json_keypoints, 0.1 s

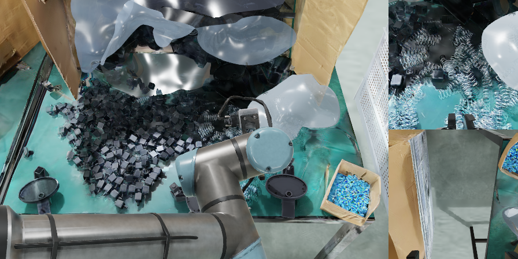R 372 -542 411, 47 -1 -88, 2 100 0, 88. L 448 -67 87, 50 7 -87, 14 -99 0, 12. Camera -1 -4 842, 56 7 -82, 4 -100 -5
{"right": {"points": [315.5, -540.6, 517.3, 370.9, -595.9, 411.6, 373.0, -488.3, 411.2]}, "left": {"points": [388.9, -75.3, 190.7, 450.6, -82.5, 86.8, 446.1, -50.9, 86.8]}}

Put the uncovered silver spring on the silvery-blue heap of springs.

{"left": {"points": [387.1, -77.1, 187.7, 448.2, -78.5, 83.9, 445.3, -58.5, 83.9]}}
